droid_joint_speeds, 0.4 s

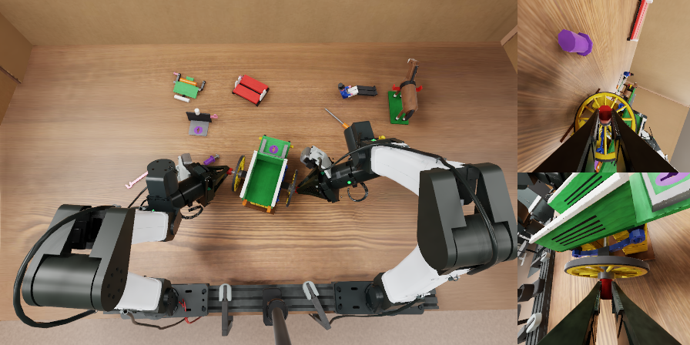R joints 7 106 52 -38 -54 -55, 261 -85 62, -12 79 -60, 83 -25 -50, 16. L joints -6 98 18 44 40 -81, 311 114 61, 56 -70 -44, 48 -16 87, 17. Camera 59 26 791, 32 0 -95, -2 -100 0

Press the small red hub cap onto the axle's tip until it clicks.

[0.01, -0.01, -0.01, 0.02, 0.00, 0.03, 1.00, -0.08, -0.02, -0.03, 0.05, -0.06, -0.06, 1.00]
